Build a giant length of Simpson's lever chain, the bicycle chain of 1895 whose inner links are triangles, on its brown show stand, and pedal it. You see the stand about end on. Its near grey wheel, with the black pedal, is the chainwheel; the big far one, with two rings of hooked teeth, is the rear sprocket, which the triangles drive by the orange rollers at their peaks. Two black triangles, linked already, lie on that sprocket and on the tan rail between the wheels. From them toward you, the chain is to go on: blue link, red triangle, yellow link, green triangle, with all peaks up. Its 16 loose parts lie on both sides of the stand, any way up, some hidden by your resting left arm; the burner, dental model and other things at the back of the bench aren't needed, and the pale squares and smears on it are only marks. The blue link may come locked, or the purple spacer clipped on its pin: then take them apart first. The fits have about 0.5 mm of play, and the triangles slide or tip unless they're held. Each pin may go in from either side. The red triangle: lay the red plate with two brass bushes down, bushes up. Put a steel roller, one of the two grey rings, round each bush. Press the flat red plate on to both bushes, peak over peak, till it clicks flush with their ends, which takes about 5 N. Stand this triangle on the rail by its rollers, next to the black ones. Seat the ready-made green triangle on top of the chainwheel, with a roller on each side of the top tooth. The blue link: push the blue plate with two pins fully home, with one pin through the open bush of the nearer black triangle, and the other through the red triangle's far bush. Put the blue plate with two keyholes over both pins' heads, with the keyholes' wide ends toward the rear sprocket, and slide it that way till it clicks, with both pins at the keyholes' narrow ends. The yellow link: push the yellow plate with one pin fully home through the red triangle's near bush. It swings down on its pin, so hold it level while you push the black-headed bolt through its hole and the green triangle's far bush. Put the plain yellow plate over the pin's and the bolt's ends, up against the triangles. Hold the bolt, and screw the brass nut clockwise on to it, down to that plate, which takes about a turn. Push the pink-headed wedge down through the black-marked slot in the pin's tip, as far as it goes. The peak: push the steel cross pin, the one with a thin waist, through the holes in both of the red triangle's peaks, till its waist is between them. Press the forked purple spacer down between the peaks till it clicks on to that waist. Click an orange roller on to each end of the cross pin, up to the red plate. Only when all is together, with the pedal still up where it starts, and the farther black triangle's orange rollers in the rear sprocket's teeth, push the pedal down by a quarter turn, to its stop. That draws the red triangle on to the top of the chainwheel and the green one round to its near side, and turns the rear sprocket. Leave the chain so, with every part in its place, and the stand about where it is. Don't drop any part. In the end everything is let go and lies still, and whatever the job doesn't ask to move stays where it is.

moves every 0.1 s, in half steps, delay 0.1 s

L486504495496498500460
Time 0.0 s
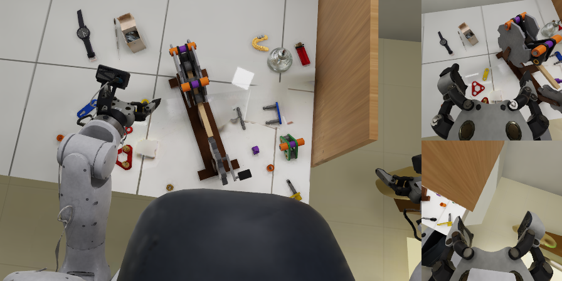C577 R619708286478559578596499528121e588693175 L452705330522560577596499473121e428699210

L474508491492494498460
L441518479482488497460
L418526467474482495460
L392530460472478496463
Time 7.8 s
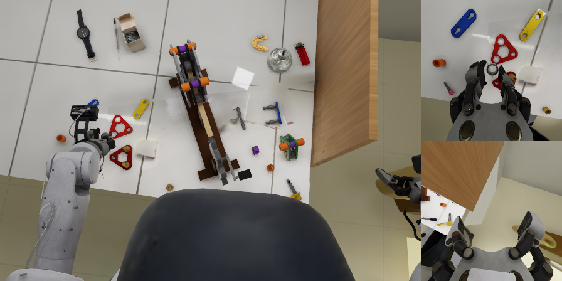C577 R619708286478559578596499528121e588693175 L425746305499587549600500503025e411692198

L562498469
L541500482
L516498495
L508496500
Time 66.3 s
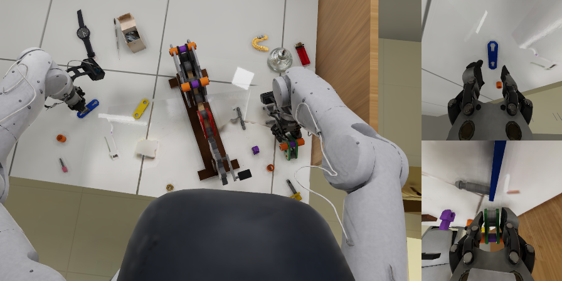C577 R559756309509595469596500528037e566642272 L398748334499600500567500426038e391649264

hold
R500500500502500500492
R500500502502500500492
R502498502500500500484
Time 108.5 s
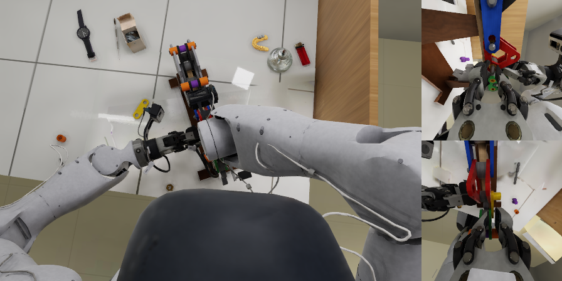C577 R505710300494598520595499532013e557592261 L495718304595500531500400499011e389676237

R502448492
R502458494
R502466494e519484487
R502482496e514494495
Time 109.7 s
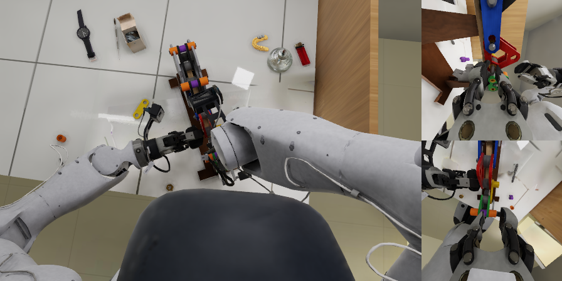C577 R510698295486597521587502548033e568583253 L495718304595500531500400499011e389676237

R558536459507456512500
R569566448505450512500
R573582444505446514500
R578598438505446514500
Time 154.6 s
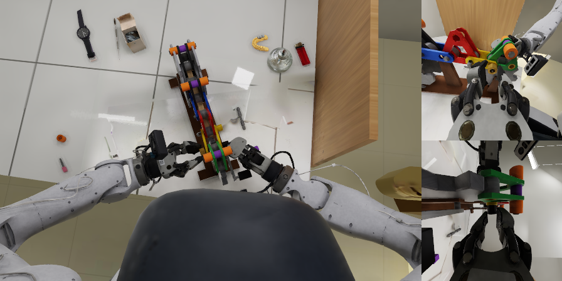C577 R511718297416502554499400503018e616666231 L496719292595500531530480407020e384670236

L500500500512500503494
L500498500524500507504
L500498500547500517500
L502500500569500524500
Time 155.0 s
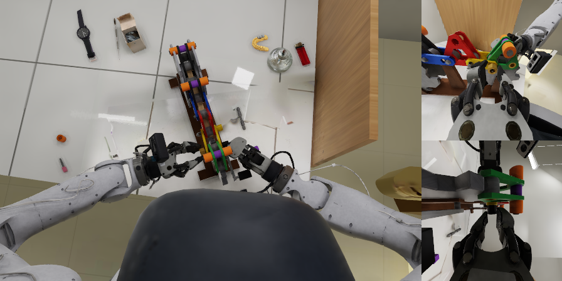C577 R511718297416502554499400503018e616666231 L496719292595501531531501405020e384670236

L502500498583502527500e500506492
L502498498589502529500e500506492
L502500500591500529500
L502500500591500529500
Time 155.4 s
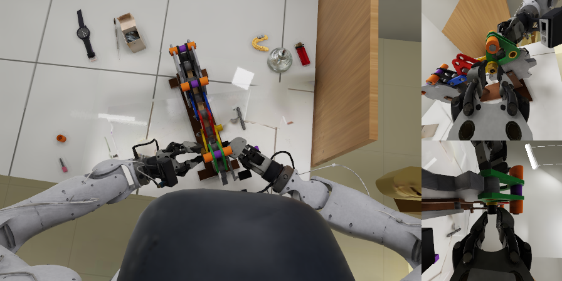C577 R511718297416502554499400503018e616666231 L496719292595501531524564427020e384670236

L502500500591500529500
L502500500589500529500
L502498498587500529500
L500498498585500527500
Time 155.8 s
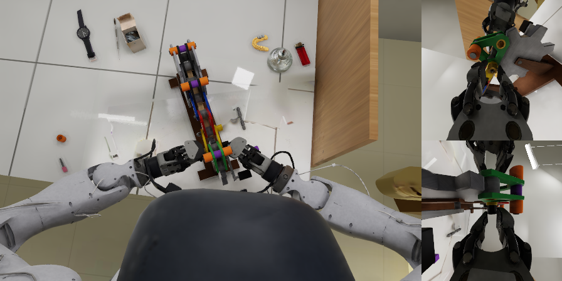C577 R511718297416502554499400503018e616666231 L496718292595501532505599484020e384670236

L500498500569502522500
L502500500555500517500
L502500500537500512500e503510486
L500500500522500507500
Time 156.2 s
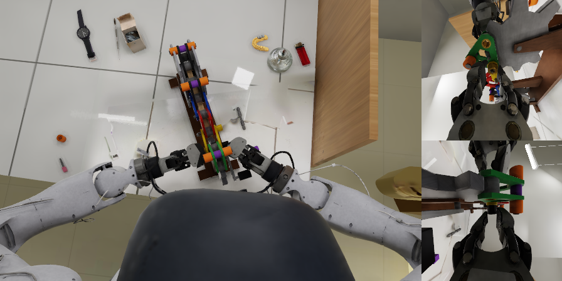C577 R511718297416502554499400503018e616666231 L496718292595500531491596526020e384670236

L500500500510500503500
hold
hold
hold
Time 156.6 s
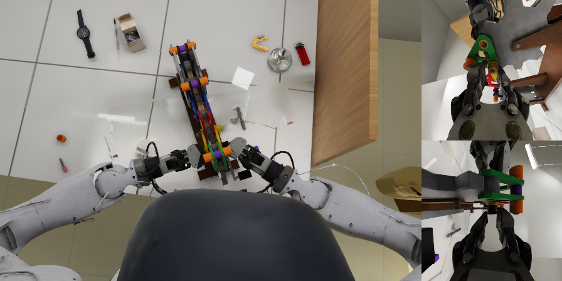C577 R511718297416502554499400503018e616666231 L496718292595500531490595530020e384671234

L500500500500500500514
L500500500500500500510
L500500500500500500507
hold
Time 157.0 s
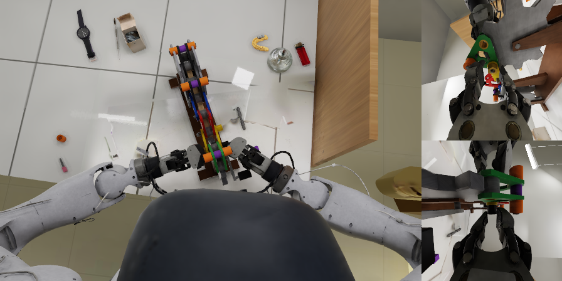C577 R511718297416502554499400503018e616666231 L496718292595500531490595530029e384671234

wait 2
L500500500500498498500
L500500498
L500500498492500496500
L500498500482500493500
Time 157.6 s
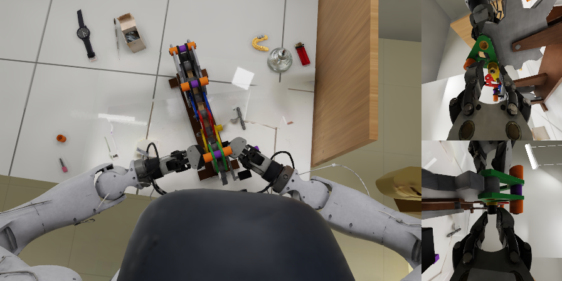C577 R511718297416502554499400503018e616666231 L496718292595499532491596528029e384671234

L500500502472500490500
L500500500467500488500
L498502500451500483500
L498504500437500480500
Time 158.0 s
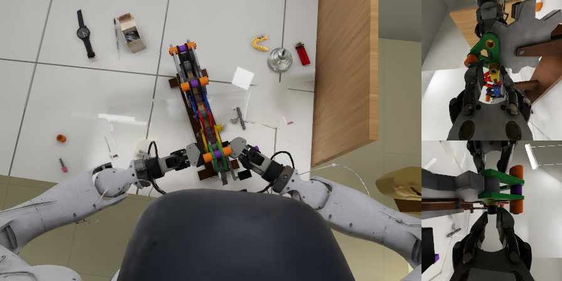C577 R511718297416502554499400503018e616666231 L497718292595498532501600501029e384671235

L498502502425500476500
L498500500415500471500
L498500500413500471500
L498500502413500471500
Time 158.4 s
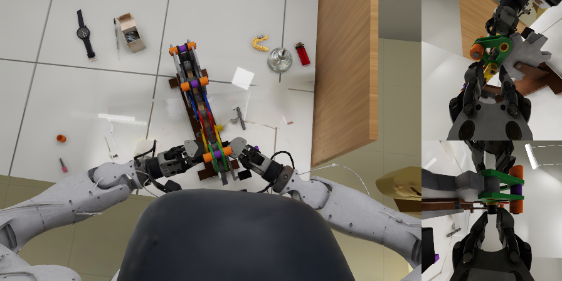C577 R511718297416502554499400503018e616666231 L497718292595499532519580444029e384671236

L498500502413500471500
L498500502413500471500
L500500502417500473500
L500502502421500474500
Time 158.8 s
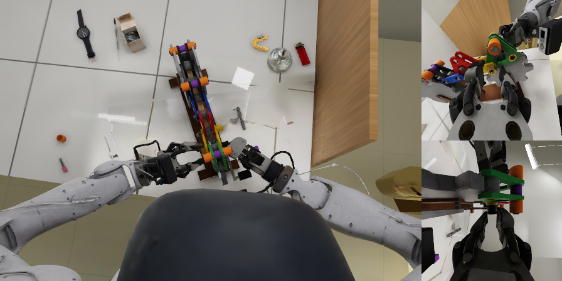C577 R511718297416502554499400503018e616666231 L496718292595499531530525408029e385671235

L500502502437500478500e505512486
L500504502449500485500e503510486
L498502502465500490500
L498502500478500493500
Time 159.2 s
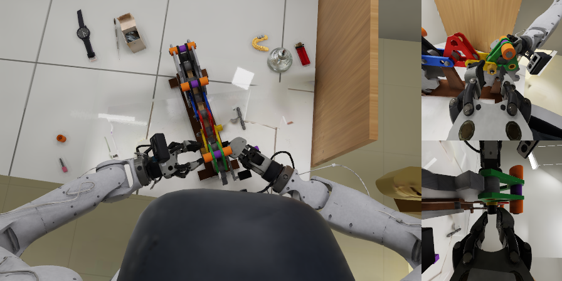C577 R511718297416502554499400503018e616666231 L496718292595499531530484406029e385673233

L500504500490500497500
L500506500
L500504498500500502494
L500502498500500502494
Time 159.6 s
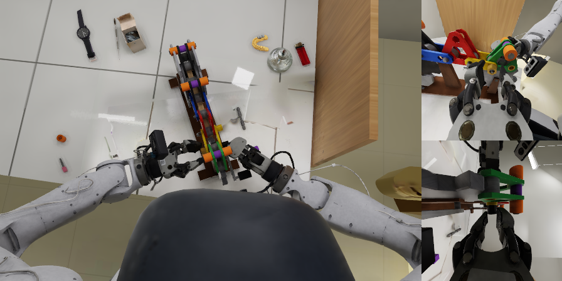C577 R511718297416502554499400503018e616666231 L496718292595499531530480407028e385673233

L500502500500500502489
L500502500500500500489
L500502500500500500489
L500502498500500500490
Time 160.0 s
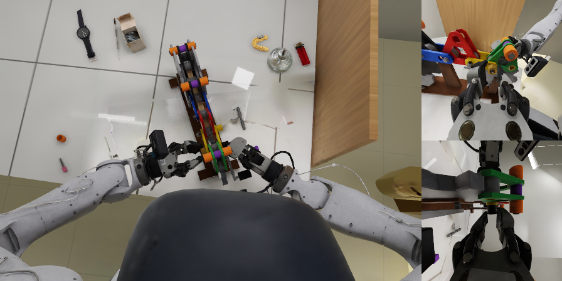C577 R511718297416502554499400503018e616666231 L496718292595499531530480407020e385673233

L500502498500500500494
L500502498500500500494
L500500498510500505494
L500500498522500507504
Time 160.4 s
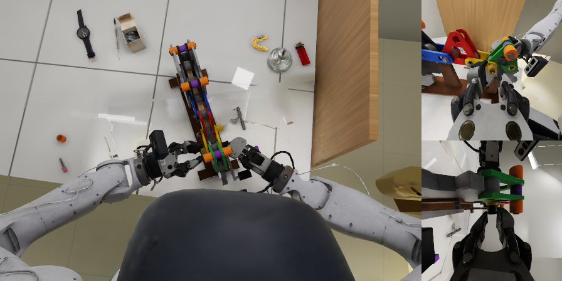C577 R511718297416502554499400503018e616666231 L496718292595499531531483406020e385673233

L500500498545500515500
L502500500565500522500
L502500500575500524500
L500500498579500526500
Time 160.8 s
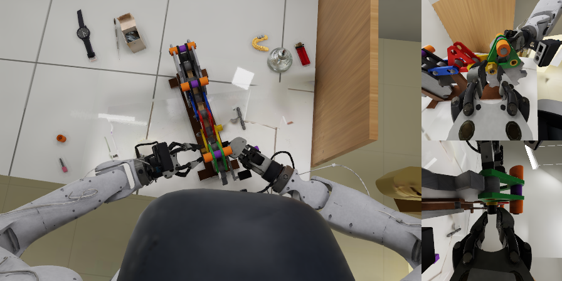C577 R511718297416502554499400503018e616666231 L497718292595499532530529409020e385673233

L500500500579498526500
L500500500579500526500e500504494
L500500500579500526500e500504494
L500500500579498524500
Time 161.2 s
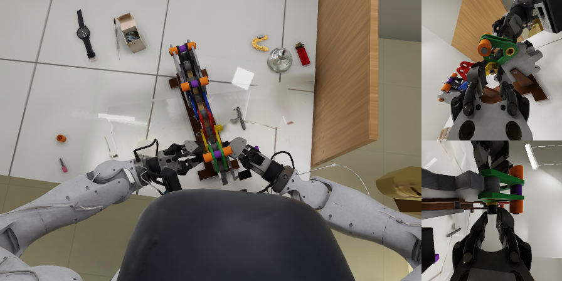C577 R511718297416502554499400503018e616666231 L497718292595499532520580443020e385673233

L502500500577498524500
L502500500577500526500
L500500502565500522500
L500500502551500517500
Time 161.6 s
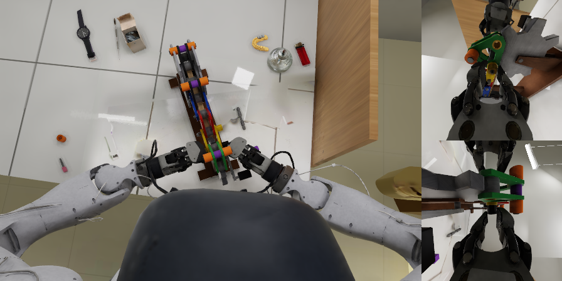C577 R511718297416502554499400503018e616666231 L497718292595499532503600494020e385673233

L500500500535500512500
L500498500522498507500
L500498500510498503500
hold
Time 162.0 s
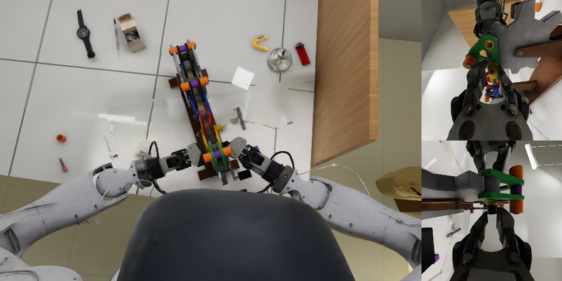C577 R511718297416502554499400503018e616666231 L497718292595499532497599512020e385673233

hold
hold
L500498500500502500514
L500498500500502500512
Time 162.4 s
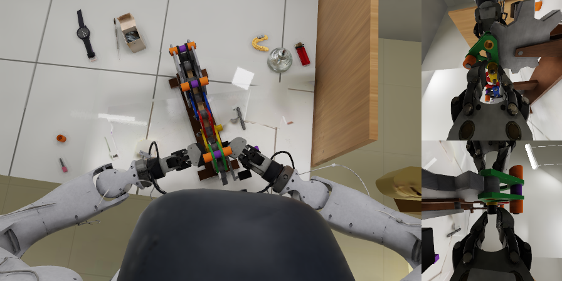C577 R511718297416502554499400503018e616666231 L497718292595499532497599512022e385673233

L500500504500500500508
hold
hold
hold
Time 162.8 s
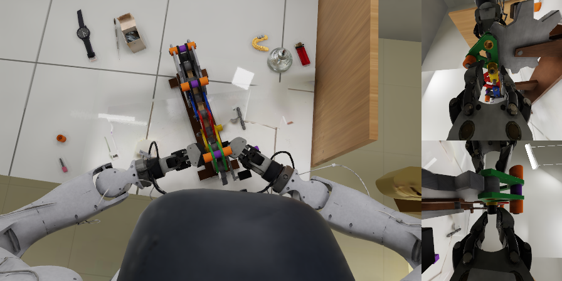C577 R511718297416502554499400503018e616666231 L497718292595499532497599512030e385673232

L484500495
L467500488
L461504488
L467502488
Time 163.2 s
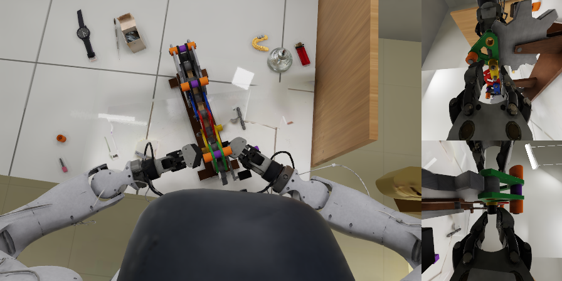C577 R511718297416502554499400503018e616666231 L492718291595499532497599512030e383671232

L482500493
L494502496
hold
hold
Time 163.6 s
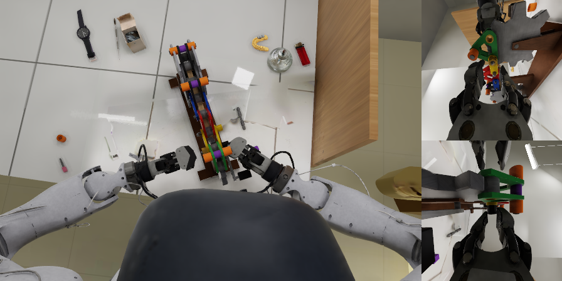C577 R511718297416502554499400503018e616666231 L490718290595499532497599512030e381669230

L488502497496494496494
L476506497490490491494
L448518495481478485500
L424526494473468478500
L410536489467464476500
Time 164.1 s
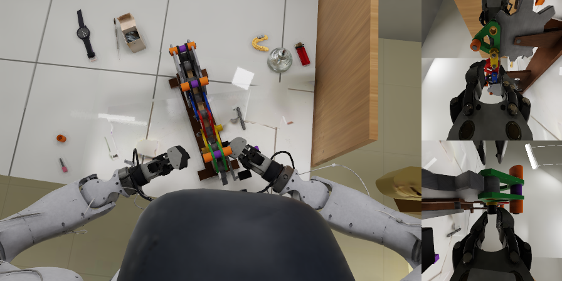C577 R511718297416502554499400503018e616666231 L480719290588492547509600501025e380669226

L409536487465462474500
L407536487466462472500e495502442
L407536485467462472500e500506428
L404534489467458472500
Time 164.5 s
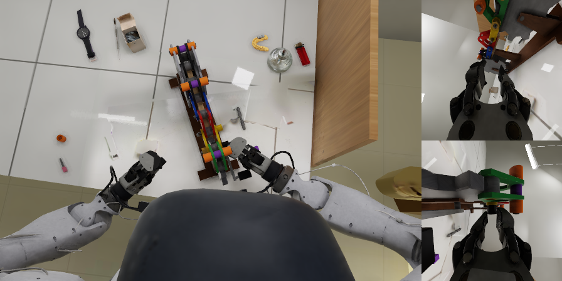C577 R511718297416502554499400503018e616666231 L461725289569489571532593483025e379668217

L407532487466460472500
L407530487466460472500
L407528487468462470500
L409528487470462470500e506488436
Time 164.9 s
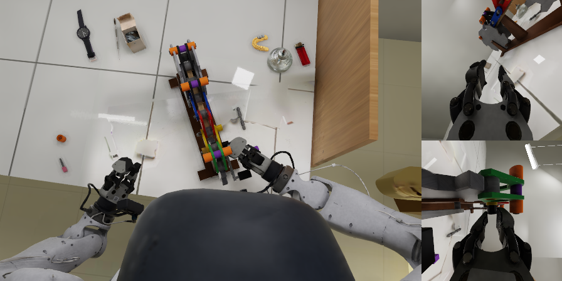C577 R511718297416502554499400503018e616666231 L441731287544496590557578475025e379667204

L408528489467460472500e508486430
L404526489468458470500
L407526487468460470500
L411526487470462470500
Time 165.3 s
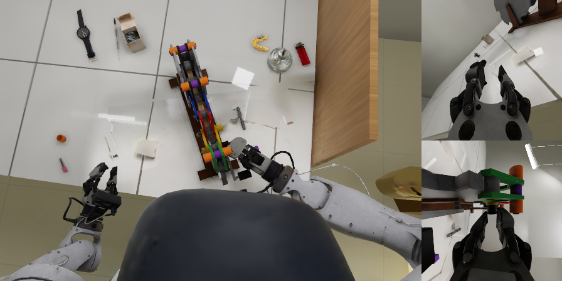C577 R511718297416502554499400503018e616666231 L422738285517513598579558479025e379663194

L412524489469462472500e503472452
L412522489467462472500e505472452
L410520489468458470500
L420518492469460472500
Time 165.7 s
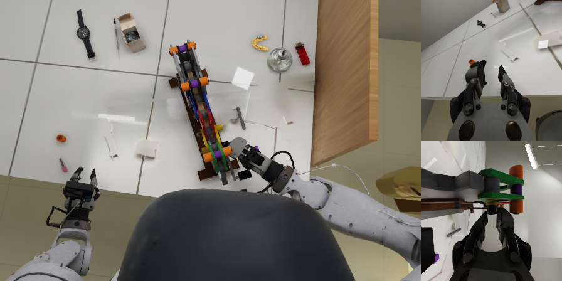C577 R511718297416502554499400503018e616666231 L404744283494535594593535493025e379657188

L430516492469462472500
L440514493469462472500
L446512495471462472500
L464506498472462470500
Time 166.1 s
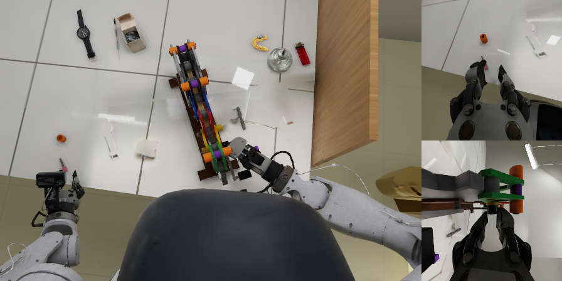C577 R511718297416502554499400503018e616666231 L391748280478558578598516515025e377652186

L476502499470462470500
L490494501473466472500e504504494
L496492504477470477500e506514496
L500494506485476483500
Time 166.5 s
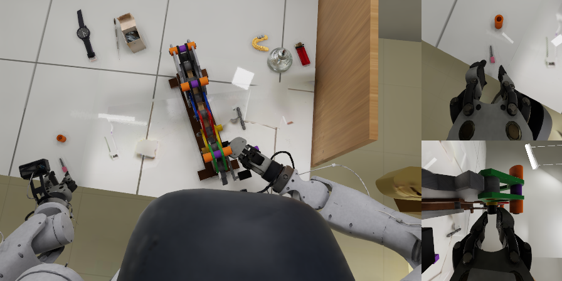C577 R511718297416502554499400503018e616666231 L388749279474578557592503539025e377651186

L502494508493486490500
L502496504496494496500
hold
hold
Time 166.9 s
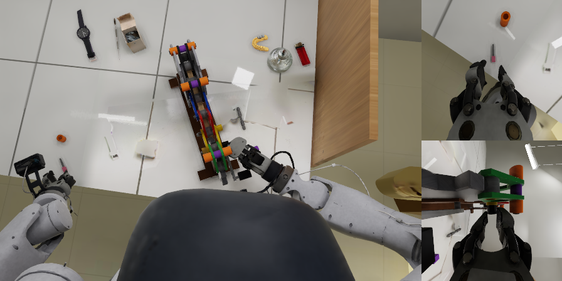C577 R511718297416502554499400503018e616666231 L388748279474581552590501544025e377653187

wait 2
L497510510
L495522516500498498500
L495518510
L496516508
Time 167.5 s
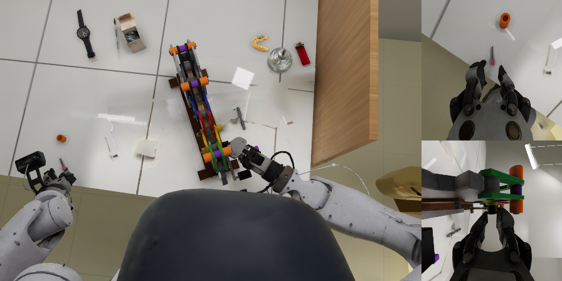C577 R511718297416502554499400503018e616666231 L387750282474581552589500545025e378655188

L496518508500498500500
L495518510e512526501
L498514508e512522499
L498512506
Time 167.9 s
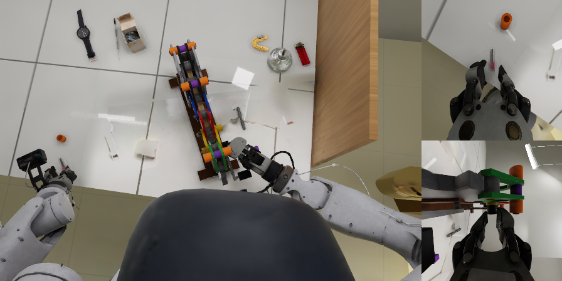C577 R511718297416502554499400503018e616666231 L386753284474581552589500546025e379658189

L496512506
L496514506
L496512504
L498510502
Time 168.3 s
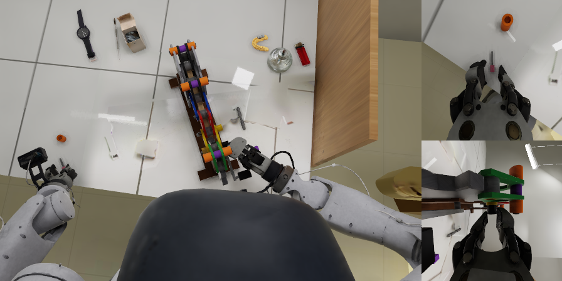C577 R511718297416502554499400503018e616666231 L386755285474581552589500546025e379660190

L500506502
Le508510494
L500502498500498500494e506508494
L498502498500498500494
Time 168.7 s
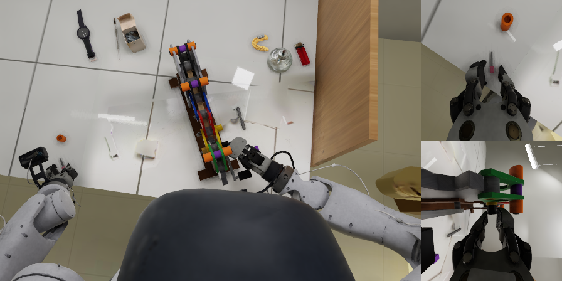C577 R511718297416502554499400503018e616666231 L386756285473581552589500546023e380661190

L498500500500498500488
L500500500500500500489
L500500498500500500491
L500500498500500500493
